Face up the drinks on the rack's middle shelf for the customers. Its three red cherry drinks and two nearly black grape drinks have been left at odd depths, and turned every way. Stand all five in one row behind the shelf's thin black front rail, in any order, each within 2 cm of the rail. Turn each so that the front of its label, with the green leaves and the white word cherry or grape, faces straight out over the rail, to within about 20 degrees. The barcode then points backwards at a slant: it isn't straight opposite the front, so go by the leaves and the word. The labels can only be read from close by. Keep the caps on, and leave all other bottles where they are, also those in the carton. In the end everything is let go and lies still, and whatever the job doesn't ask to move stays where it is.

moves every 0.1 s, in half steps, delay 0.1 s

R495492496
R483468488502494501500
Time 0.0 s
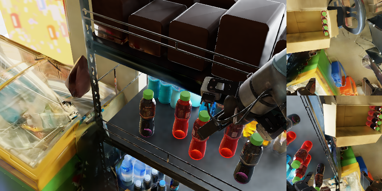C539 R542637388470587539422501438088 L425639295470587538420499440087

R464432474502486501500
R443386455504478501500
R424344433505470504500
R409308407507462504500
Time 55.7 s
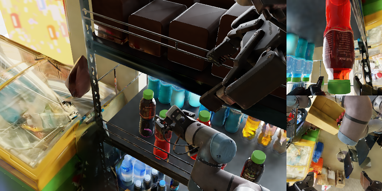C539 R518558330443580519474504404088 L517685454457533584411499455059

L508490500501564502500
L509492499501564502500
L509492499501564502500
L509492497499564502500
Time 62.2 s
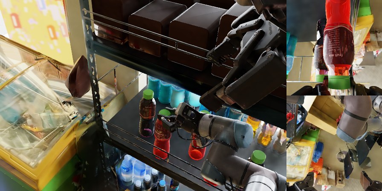C539 R518558330443580519474504404088 L516683453430531564433500426040

L502506501500500500519
L502506501500500500519
L500506500498500501509
L500506500
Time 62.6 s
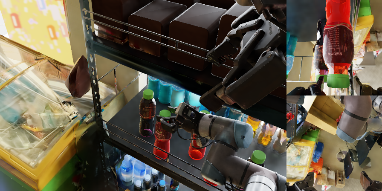C539 R518558330443580519474504404088 L516683453430531564433500426059

hold
hold
hold
hold
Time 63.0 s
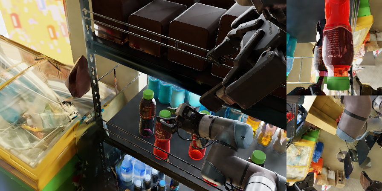C539 R518558330443580519474504404088 L516684453430531564433499426059

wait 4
L502488499501504498500
L505476497501508498500
L516462490500522500500
L524450482500534500500
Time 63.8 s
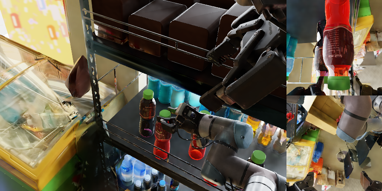C539 R518558330443580519474504404088 L516683453431532565431499428059

L532448478500544500500
L537450476500552500500
L527462479502542501500
L519472485501530502500
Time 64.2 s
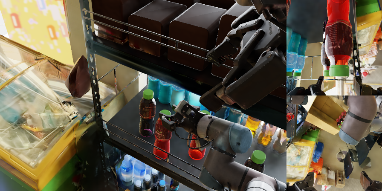C539 R518558330443580519474504404088 L520677451444533576419499441059

L511482491501518502500
L504490495502508501500
L501492496
L499494498
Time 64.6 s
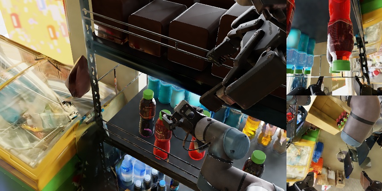C539 R518558330443580519474504404088 L521676450450532580415499447059

L499496498
hold
hold
hold
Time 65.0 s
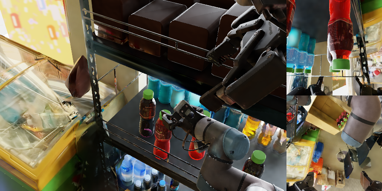C539 R518558330443580519474504404088 L521675450450531581415499448059

hold
L505502497
L508502494
L519502487498496501500
L527504481
L532504476500494500500
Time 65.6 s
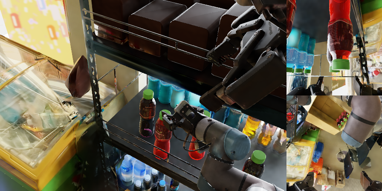C539 R518558330443580519474504404088 L522675449449532580415499447059

L535504475
L537504474500494500500
L539504474500494500500
L542504477500494500500
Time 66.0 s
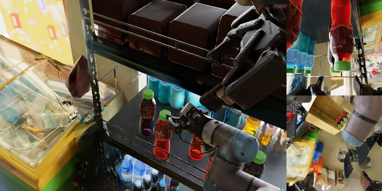C539 R518558330443580519474504404088 L526676446447532579417499445059

L543504482500494500500
L546504487500494500500
L546504493500494500500
L546502499500494500500
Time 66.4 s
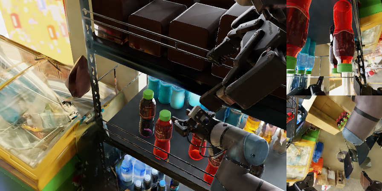C539 R518558330443580519474504404088 L531676444445532577418499443059

L547504504500494500500
L547508510500494500500
L546510514500494500500
L545510516500492500500
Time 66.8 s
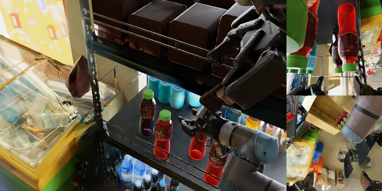C539 R518558330443580519474504404088 L536676444443532576420499440059

L547510518499492502500
L544508520499492502500
L544508520499494502500
L535508515
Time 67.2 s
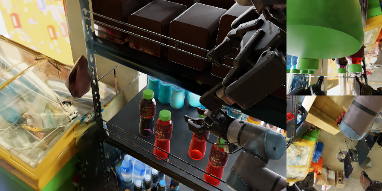C539 R518558330443580519474504404088 L541676446441531574422499438059

L533508514500496500500
L531508514
L529508513500496500500
L528508513500494500500
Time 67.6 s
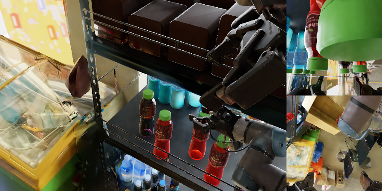C539 R518558330443580519474504404088 L545677448439531573423499436059

L528508513500494500500
L526508512500494500500
L524508511500494500500
L519508508
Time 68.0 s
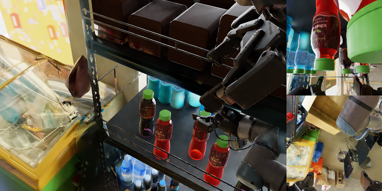C539 R518558330443580519474504404088 L548677449437531571425500434059

L517508507498494501500
L515508507
L515508507498494501500
L515506507500494500500
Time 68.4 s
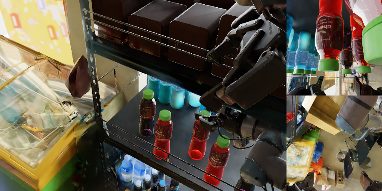C539 R518558330443580519474504404088 L550677450436531570426499433059

L515506507500494500500
L515506507
L513508504500494500500
L511508504
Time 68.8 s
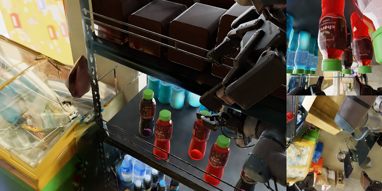C539 R518558330443580519474504404088 L551677450434531568428500431059

L510508503
L510508503
L509506505499496502500
L509506505
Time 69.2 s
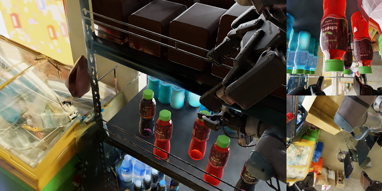C539 R518558330443580519474504404088 L552677451433531567429500430059

L509506505500494500500
L511506504
L511508504
L511508504500496500500
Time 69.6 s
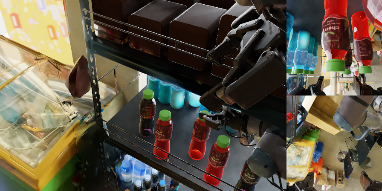C539 R518558330443580519474504404088 L553677451432531566431500428059

L511508504498494501500
L509508505
L508508502
L506506502
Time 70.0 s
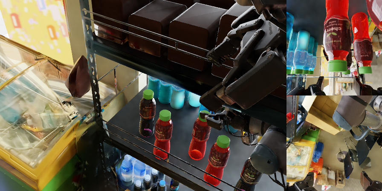C539 R518558330443580519474504404088 L554677452430531564432500426059

L506506502
L504506501
L504506501
L502506501
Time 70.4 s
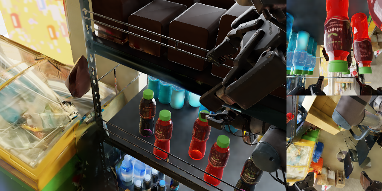C539 R518558330443580519474504404088 L554678452430531564433499426059

hold
hold
hold
hold
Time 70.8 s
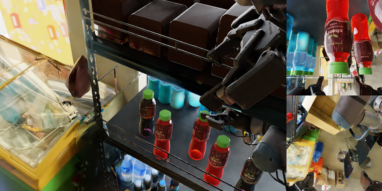C539 R518558330443580519474504404088 L554678452430532564433499426059

hold
hold
hold
hold
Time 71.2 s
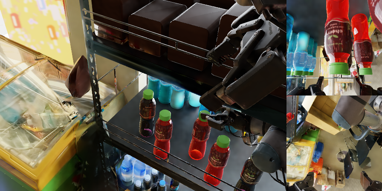C539 R518558330443580519474504404088 L554678452430532564433499426059

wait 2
L500496500
L497502503
L494508505
L491514508
L488522511
L488530511
L488536511
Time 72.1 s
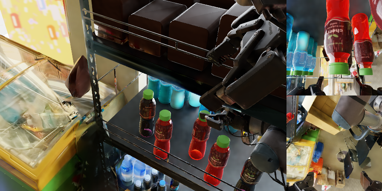C539 R518558330443580519474504404088 L553679453430532564433499426059

L491530510
L491530508
L494528506
L494524505
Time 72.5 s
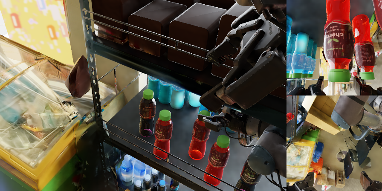C539 R518558330443580519474504404088 L552682454430532564433499426059

L497520503
L498518501
L499514502500500500468
L499512502500500500468
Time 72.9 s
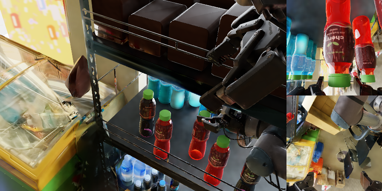C539 R518558330443580519474504404088 L552684454430532564433499426059

L499510502500500500468
L500508500
L500508500500500500485
L500508500500500500487
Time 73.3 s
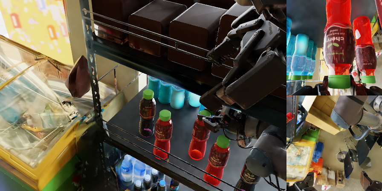C539 R518558330443580519474504404088 L552684454430531564433500426041

L500496500500500500487
L500484500500500500487
L501472498
L501460498
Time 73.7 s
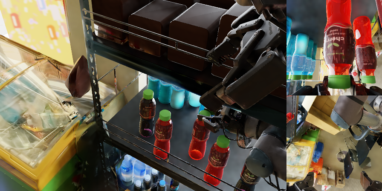C539 R518558330443580519474504404088 L552684454430531564433500426041

L502460499
L502462501
L502468501
L502476501
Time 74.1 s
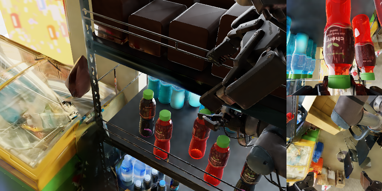C539 R518558330443580519474504404088 L552682454430532564433499426041

L500480500
L500480500
L501482498
L501486498
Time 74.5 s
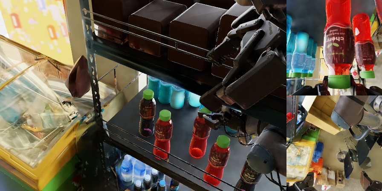C539 R518558330443580519474504404088 L552680454430532564433499426041

L500492500
hold
hold
hold
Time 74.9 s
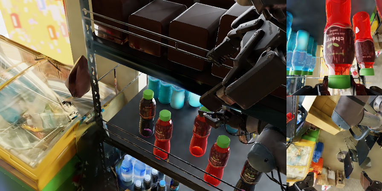C539 R518558330443580519474504404088 L552678454430531564433500426041

L500504500
L500504500
L500504500498504501490
L501504498498508501490
L499506498498514501490
L497502495498520499490
